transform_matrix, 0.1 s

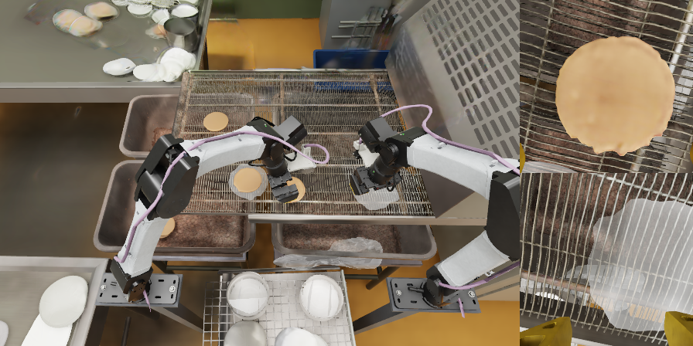R 275 -238 69, 14 4 -99, 31 -95 1, 53. L 298 -3 52, 7 -24 -97, -96 -29 0, 94. Camera -160 38 845, 52 3 -85, 2 -100 -2
right matrix: 0.940 0.309 0.143 0.275 0.307 -0.951 0.039 -0.238 0.148 0.007 -0.989 0.069; gripper: 0.053
left matrix: 0.283 -0.957 0.070 0.298 -0.926 -0.291 -0.240 -0.003 0.250 0.003 -0.968 0.052; gripper: 0.094

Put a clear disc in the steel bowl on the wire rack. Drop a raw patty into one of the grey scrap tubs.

right matrix: 0.939 0.309 0.151 0.277 0.306 -0.951 0.041 -0.237 0.156 0.008 -0.988 0.070; gripper: 0.048
left matrix: 0.267 -0.961 0.071 0.296 -0.927 -0.276 -0.255 -0.011 0.264 0.002 -0.964 0.060
